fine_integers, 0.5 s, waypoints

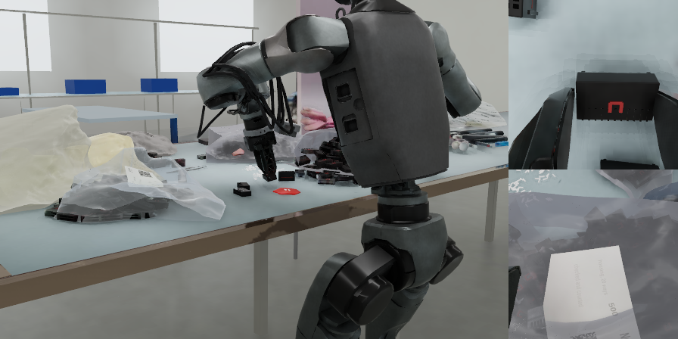R 243 -272 184, 73 33 -60, 40 -92 -2, 82. L 250 33 29, -8 -25 -96, -93 37 -2, 37. Camera -640 752 242, 78 -60 -18, -61 -79 0
24304,-27186,18443,-25886,-5224,-12876,8170,24999,3300,2897,16325,-24242,2461,3737

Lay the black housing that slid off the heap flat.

24308,-27184,18466,-25886,-5236,-12886,8180,25963,3526,2328,16577,-25367,1161,2732
